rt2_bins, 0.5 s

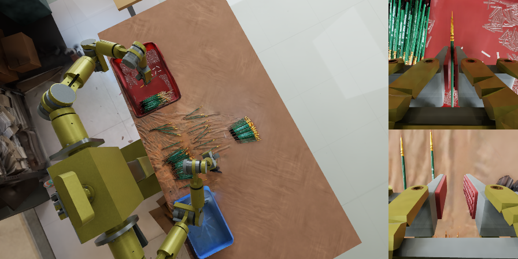R 497 -138 59, 22 -1 -98, -6 -100 0, 21. L 342 453 108, -19 -4 -98, -18 98 -1, 3. Camera 426 -26 1287, 4 7 -100, 89 -46 0

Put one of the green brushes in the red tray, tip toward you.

0 133 142 125 128 123 126 192 119 136 118 130 129 118 255
